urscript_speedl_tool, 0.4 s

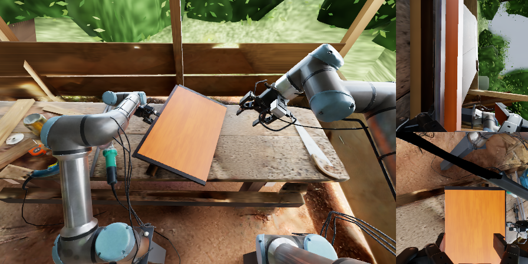R 196 483 456, -45 88 13, -84 -47 26, 76. L -229 796 730, 91 30 -28, 29 -96 -8, 87. Camera 939, 2 78 62, 100 -2 0

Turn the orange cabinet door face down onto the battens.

speedl(in_tool([0.000, 0.000, 0.000, 0.00, 0.00, 0.00]), a=5) # right
rq_move(33) # right
speedl(in_tool([0.001, -0.075, 0.013, 0.10, 0.00, 0.00]), a=5) # left
rq_move(1) # left
